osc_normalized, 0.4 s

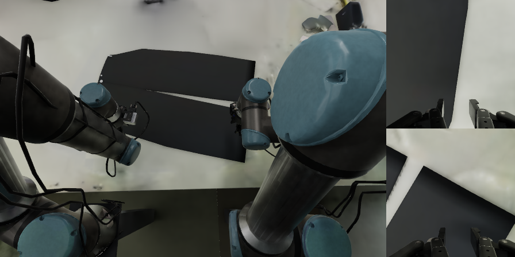R 384 -184 97, 0 0 -100, -94 -33 0, 40. L 373 280 73, 0 1 -100, -99 16 1, 40. Camera 82 2 948, 32 -1 -95, 1 -100 2

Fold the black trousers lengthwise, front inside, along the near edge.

[-0.106, 0.050, -0.033, 0.000, 0.001, -0.121, 0.09, 0.011, 0.047, -0.018, 0.000, 0.000, 0.000, 0.09]
